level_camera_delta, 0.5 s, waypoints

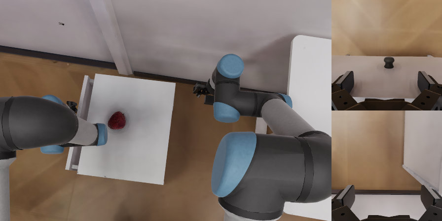R 171 1154 326, -8 100 -5, -99 -7 12, 85. L -390 1304 254, 0 100 -1, 12 1 99, 85. Camera 989, 0 97 23, 100 0 0

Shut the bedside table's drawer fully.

R500500500500500499499 L529495500501500500501
